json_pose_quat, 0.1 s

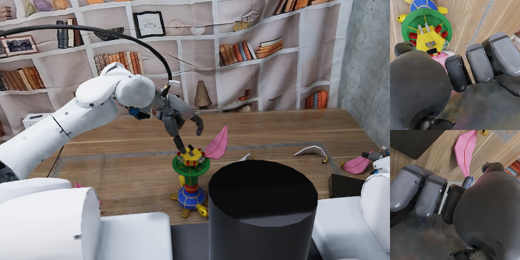R 540 -587 115, 71 23 -67, -10 97 22, 24, tips -32 -155 226, -28 -187 227, -7 -148 128, 12 -151 122, 32 -151 116. L 506 24 251, -6 -2 -100, 87 -49 -5, 81, tips -53 125 234, -55 218 232, -12 147 136, 10 150 133, 29 151 125. Camera -204 71 813, 80 -8 -59, -10 -99 0
{"right": {"position": [0.540, -0.587, 0.115], "rotation": [0.390, -0.003, 0.913, 0.123], "gripper": 0.024, "thumb": [-0.032, -0.155, 0.226], "index": [-0.028, -0.187, 0.227], "middle": [-0.007, -0.148, 0.128], "ring": [0.012, -0.151, 0.122], "little": [0.032, -0.151, 0.116]}, "left": {"position": [0.506, 0.024, 0.251], "rotation": [0.008, -0.864, -0.502, 0.031], "gripper": 0.081, "thumb": [-0.053, 0.125, 0.234], "index": [-0.055, 0.218, 0.232], "middle": [-0.012, 0.147, 0.136], "ring": [0.010, 0.150, 0.133], "little": [0.029, 0.151, 0.125]}}

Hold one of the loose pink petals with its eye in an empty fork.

{"right": {"position": [0.546, -0.612, 0.108], "rotation": [0.389, 0.026, 0.912, 0.129]}, "left": {"position": [0.506, 0.024, 0.250], "gripper": 0.083, "index": [-0.054, 0.217, 0.232], "ring": [0.010, 0.149, 0.133]}}
